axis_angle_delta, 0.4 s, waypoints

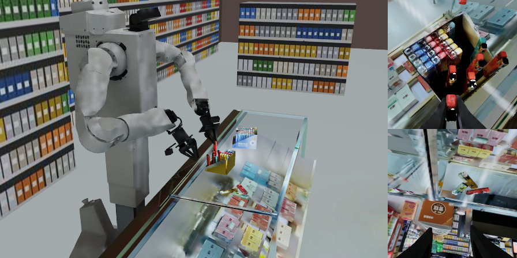R 421 -139 172, 64 -6 -77, -11 98 -16, 40. L 408 193 115, 53 -51 -68, -69 -73 0, 10. Camera 962 -1655 891, -32 88 -34, 94 34 0

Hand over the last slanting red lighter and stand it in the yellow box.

right position: 0.2 0.0 0.2; rotation: -0.60 0.35 -0.72 0.1; gripper: 4.0
left position: 0.7 -1.3 -1.8; rotation: 0.53 0.75 -0.41 0.2; gripper: 0.0
